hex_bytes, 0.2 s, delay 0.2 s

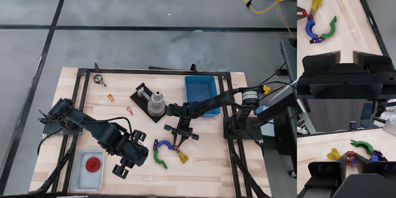R 153 969 182, -30 46 -84, -95 -4 32, 16. L -42 787 93, 32 93 -17, -43 -2 -90, 22. Camera 1031, 1 91 42, 100 -1 0

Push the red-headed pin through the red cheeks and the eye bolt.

8067F97E58047D5821FFF800800800800800800B95
